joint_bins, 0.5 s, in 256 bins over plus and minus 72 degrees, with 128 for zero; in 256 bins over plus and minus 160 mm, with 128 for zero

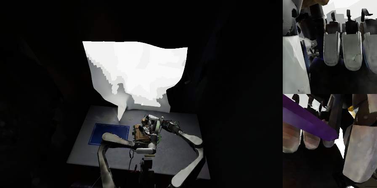R joints -33 -75 88 -38 50 44, 427 -14 211, -52 78 34, -83 -56 1, 23, tips 43 97 69, 47 47 75, 26 76 6, 41 75 -7, 54 72 -21. L joints 5 -100 45 88 84 64, 430 -14 306, 50 55 -66, 73 -68 -1, 17, tips 45 -92 66, 44 -48 68, 25 -71 7, 30 -78 -18, 50 -69 -22. Camera -42 23 1209, 64 -3 -77, -3 -100 1

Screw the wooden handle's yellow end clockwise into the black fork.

128 128 128 128 128 128 0 128 128 128 128 128 128 128 128 128 128 128 128 128 128 128 130 133 124 130 121 129 0 128 128 128 128 128 128 128 128 128 128 128 128 128 128 128
